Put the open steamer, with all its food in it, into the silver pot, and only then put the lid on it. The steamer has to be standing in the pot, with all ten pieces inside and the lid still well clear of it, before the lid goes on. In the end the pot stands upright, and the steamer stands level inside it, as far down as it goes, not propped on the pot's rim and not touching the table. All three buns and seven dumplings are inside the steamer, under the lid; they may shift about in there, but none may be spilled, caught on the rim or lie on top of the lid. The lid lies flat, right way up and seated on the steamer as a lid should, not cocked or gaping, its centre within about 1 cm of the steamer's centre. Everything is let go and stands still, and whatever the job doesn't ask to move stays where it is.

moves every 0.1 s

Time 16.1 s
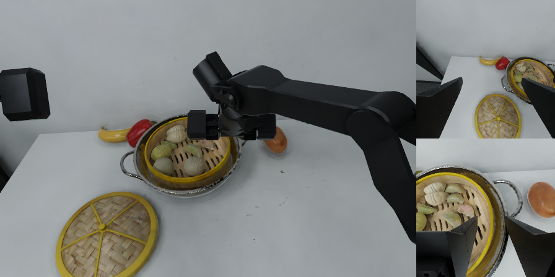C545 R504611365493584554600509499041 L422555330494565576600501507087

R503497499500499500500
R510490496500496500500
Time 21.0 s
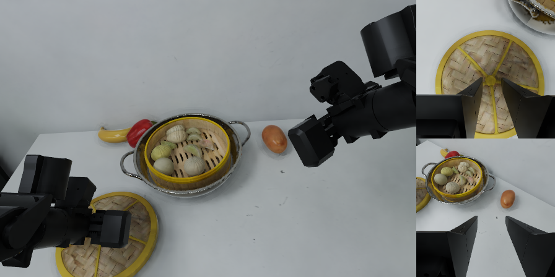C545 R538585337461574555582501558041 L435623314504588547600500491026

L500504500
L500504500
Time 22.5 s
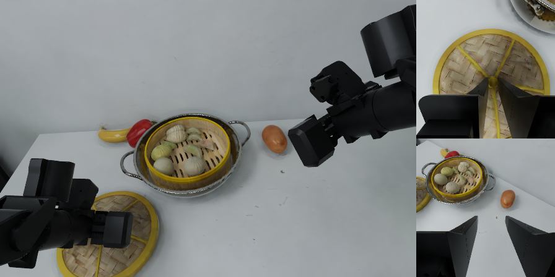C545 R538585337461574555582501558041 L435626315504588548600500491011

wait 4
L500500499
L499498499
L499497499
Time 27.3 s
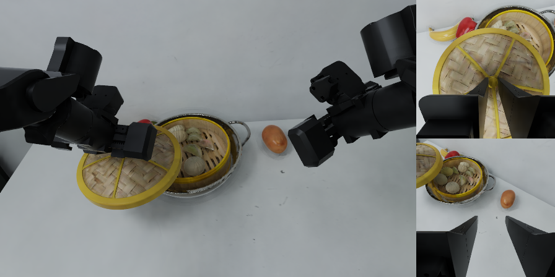C545 R538585337461574555582501558041 L451593340511588547597500478011

L541501546500508500490
L542506542500508500490
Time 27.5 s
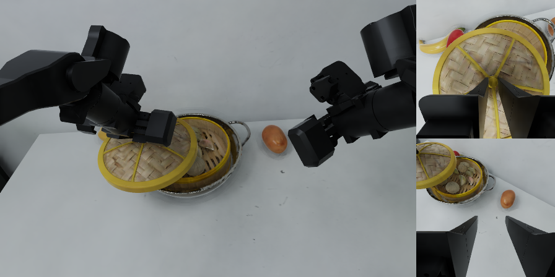C545 R538585337461574555582501558041 L461594351513588546596501471011

L542509537500507500490
L539511530500506500490
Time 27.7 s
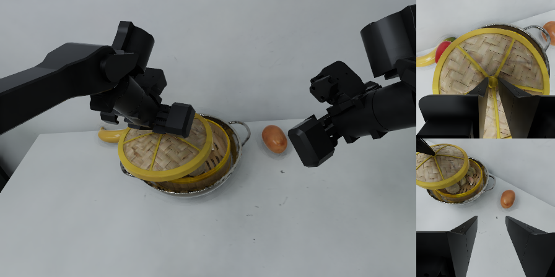C545 R538585337461574555582501558041 L470596358515588545594501467011

L533511523500505500490
L524510516500504501490
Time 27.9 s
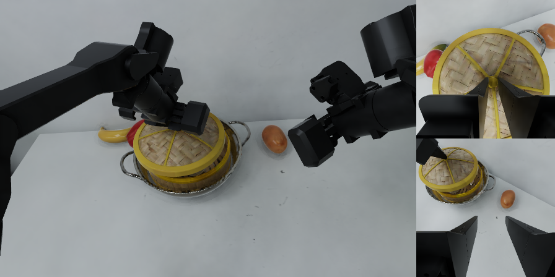C545 R538585337461574555582501558041 L475598362517588545593501464011

L515506509
L505503503
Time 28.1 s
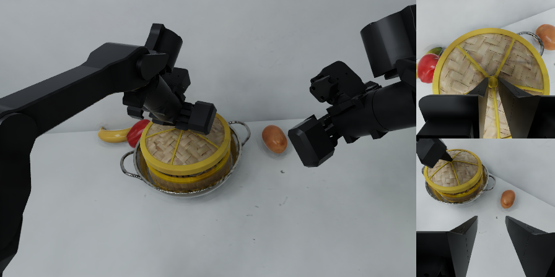C545 R538585337461574555582501558041 L479600364517588544593501462011

hold
hold
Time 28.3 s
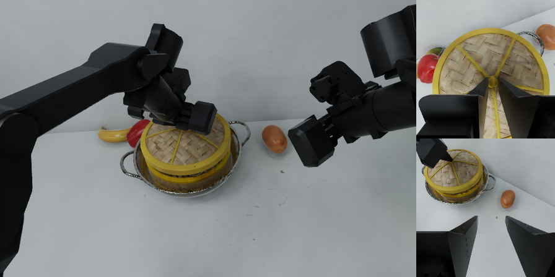C545 R538585337461574555582501558041 L479600364517588544593501462011

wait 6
L501503500
L500505501
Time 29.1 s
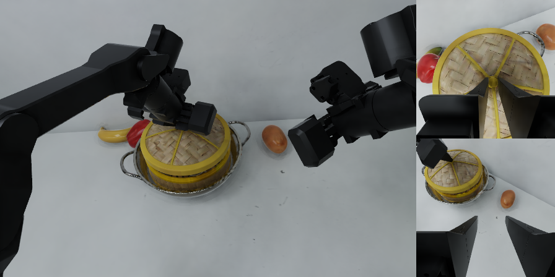C545 R538585337461574555582501558041 L479601364517588544593501462011

L500504501
L499505500
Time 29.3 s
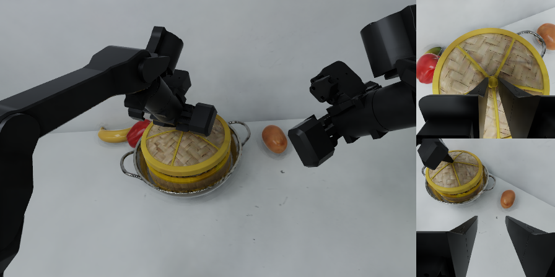C545 R538585337461574555582501558041 L479602364517588544593501462011

L499504500
L500505500
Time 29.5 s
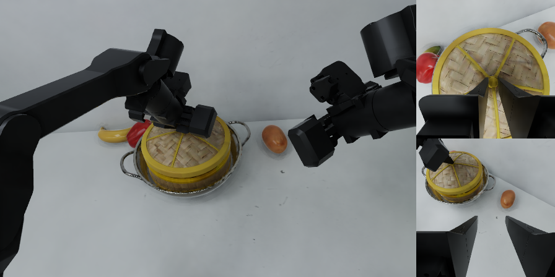C545 R538585337461574555582501558041 L479603364517588544593501462011

L500505500
L500503501
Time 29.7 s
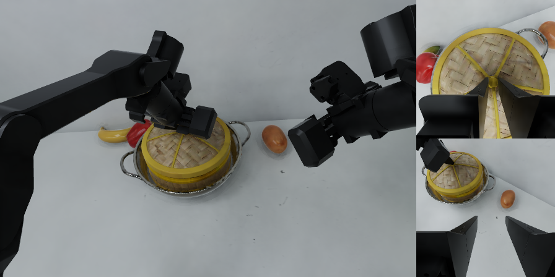C545 R538585337461574555582501558041 L479603364517588544593501462011

L500505500
L500504500
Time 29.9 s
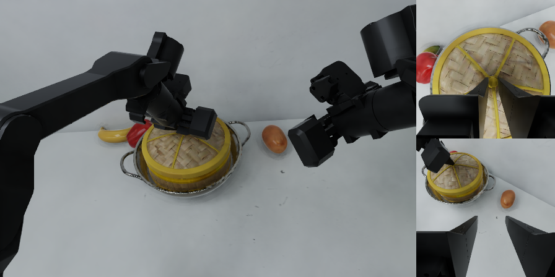C545 R538585337461574555582501558041 L479604364517588544593501462011

L500505500
L500503501
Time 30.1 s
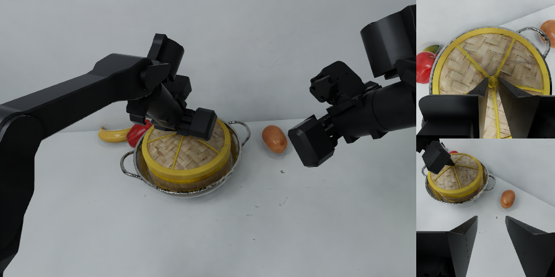C545 R538585337461574555582501558041 L479604364517588544593501462011

L500504500
L500505500
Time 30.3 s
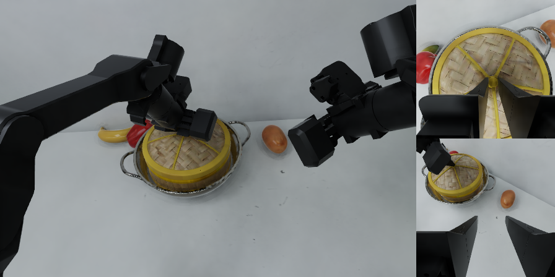C545 R538585337461574555582501558041 L479605364517588544593501462011

L500506500
L500505500
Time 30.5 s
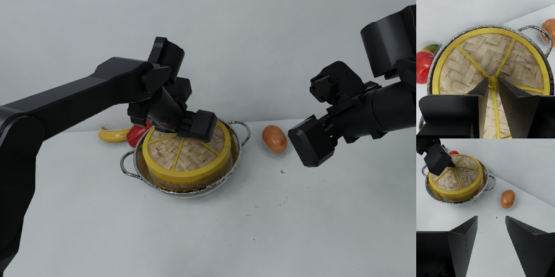C545 R538585337461574555582501558041 L479606364517588544593501462011

L500504500
L500503500
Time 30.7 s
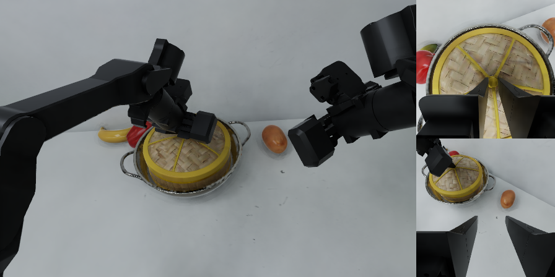C545 R538585337461574555582501558041 L479607364517588544593501462011

hold
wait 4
L500501500499500500520
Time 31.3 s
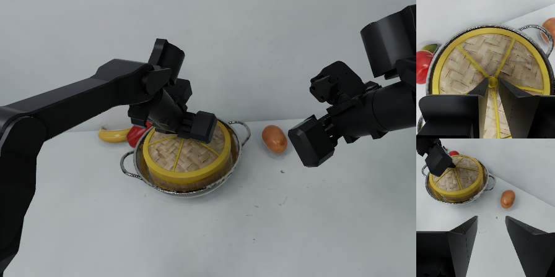C545 R538585337461574555582501558041 L479607364517588544593501462011

L500500500499500500520
L500500500500500500519
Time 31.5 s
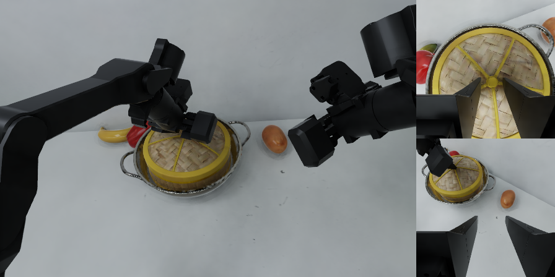C545 R538585337461574555582501558041 L479607364517588544593501462031

hold
hold
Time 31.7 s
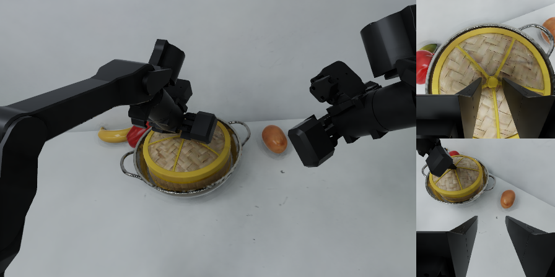C545 R538585337461574555582501558041 L479607364517588544593501462029

hold
hold
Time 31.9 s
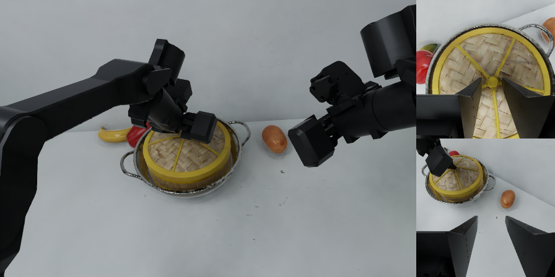C545 R538585337461574555582501558041 L479607364517588544593501462029

hold
L500496499500500500540
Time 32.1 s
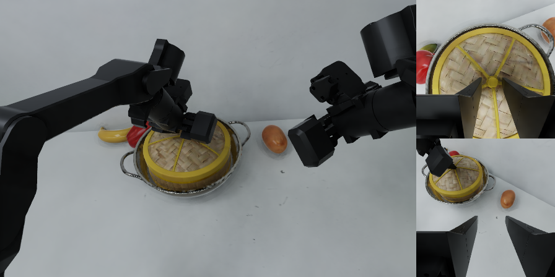C545 R538585337461574555582501558041 L479607364517588544593501462036

L500493498501500500540
L499489498501500500540
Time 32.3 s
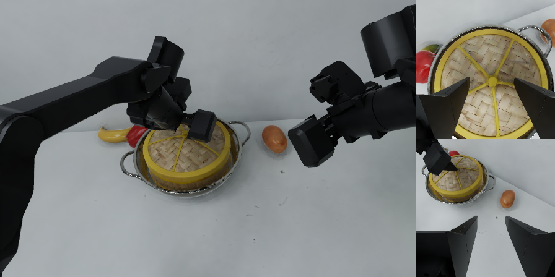C545 R538585337461574555582501558041 L478605364517588544593501462072

L499488497500500500521
L498487496500500500507
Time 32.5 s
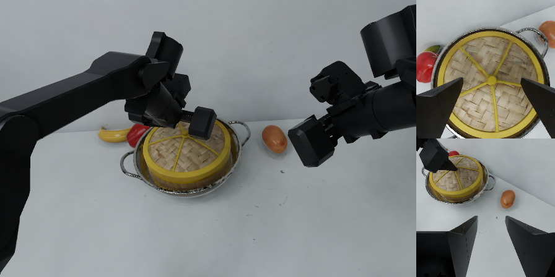C545 R538585337461574555582501558041 L478603363517588544593501462085

L498486496
L499486496
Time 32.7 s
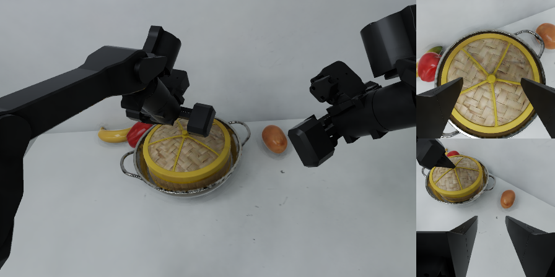C545 R538585337461574555582501558041 L478600362517588545593501462085

L498487497
L498486496
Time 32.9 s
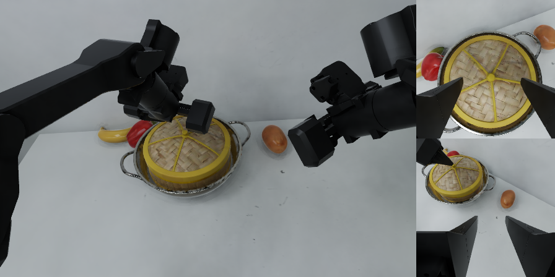C545 R538585337461574555582501558041 L478597362517588545593501462085

L498487497
L499487496
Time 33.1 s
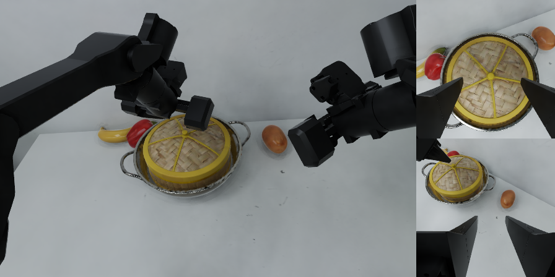C545 R538585337461574555582501558041 L478594361517588545593501462085

L498487496
L499491498
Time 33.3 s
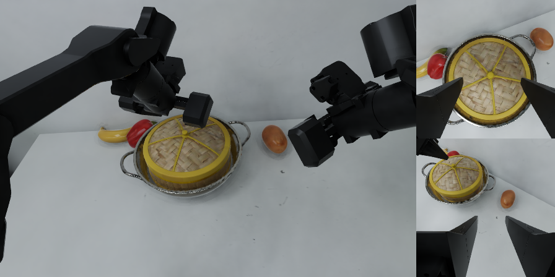C545 R538585337461574555582501558041 L477592360517588545593501462085

L500497500
hold
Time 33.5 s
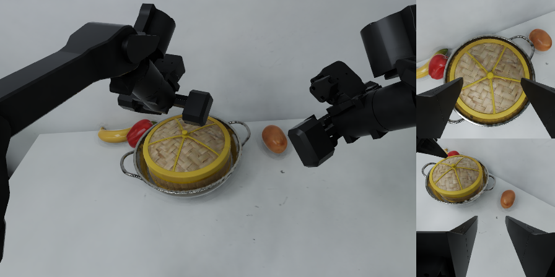C545 R538585337461574555582501558041 L477591360517588545593501462085

hold
hold
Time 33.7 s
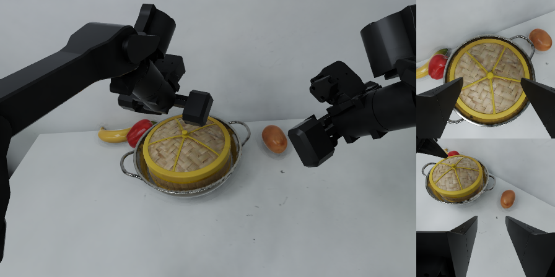C545 R538585337461574555582501558041 L477591360517588545593501462085

hold
hold
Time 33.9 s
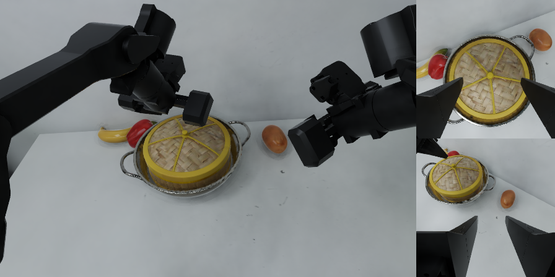C545 R538585337461574555582501558041 L477591360517588545593501462085

hold
hold
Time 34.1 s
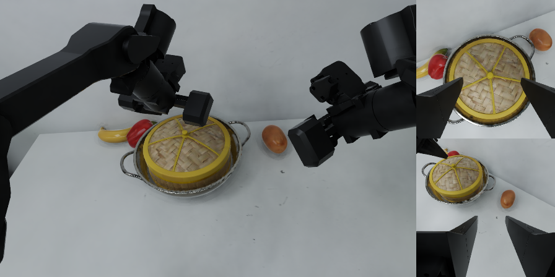C545 R538585337461574555582501558041 L477591360517588545593501462085

hold
hold
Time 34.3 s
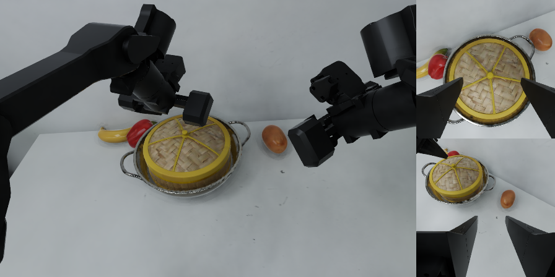C545 R538585337461574555582501558041 L477591360517588545593501462085

hold
hold
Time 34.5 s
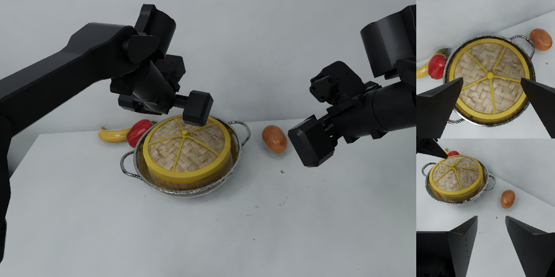C545 R538585337461574555582501558041 L477591360517588545593501462085

hold
hold
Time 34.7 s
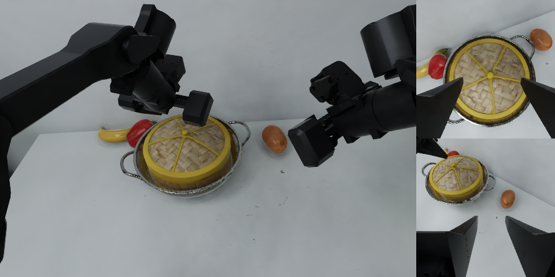C545 R538585337461574555582501558041 L477591360517588545593501462085

done
